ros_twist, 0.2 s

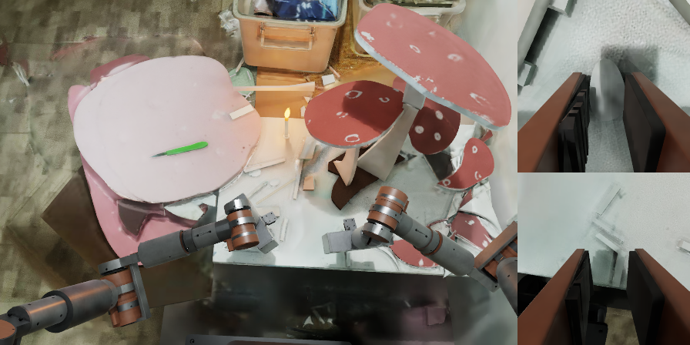R 356 -187 96, 21 3 -98, 17 -99 1, 20. L 404 31 15, 13 -18 -97, -83 -57 0, 17. Camera 23 14 1201, 43 3 -90, 4 -100 -1

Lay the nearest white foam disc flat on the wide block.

right_twist: {linear: {x: 0.000, y: 0.000, z: 0.000}, angular: {x: 0.00, y: 0.00, z: 0.00}}
right_gripper: {position: 0.020}
left_twist: {linear: {x: 0.007, y: -0.004, z: 0.004}, angular: {x: -0.02, y: -0.01, z: 0.01}}
left_gripper: {position: 0.010}
